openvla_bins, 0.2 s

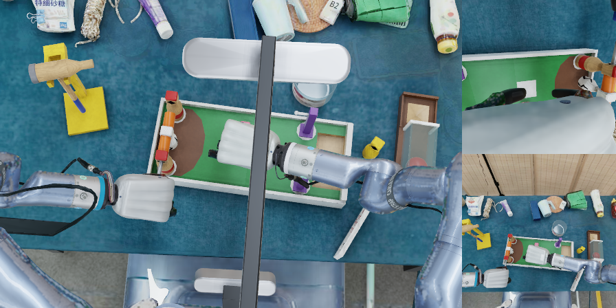R 4 4 1138, -24 24 94, -96 -22 -18, 36, tips -7 93 119, -23 121 145, -25 79 89, -39 79 74, -58 82 68. L -153 98 1131, -4 28 96, 99 15 -1, 25, tips 3 96 120, 24 117 143, 24 77 86, 39 75 74, 56 75 66. Camera 1244, 0 -28 -96

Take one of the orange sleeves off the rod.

93 106 131 128 125 125 105 128 128 128 128 128 128 128 128 128 128 128 128 128 128 128 128 128 128 128 128 128 0 128 128 128 128 128 128 128 128 128 128 128 128 128 128 128
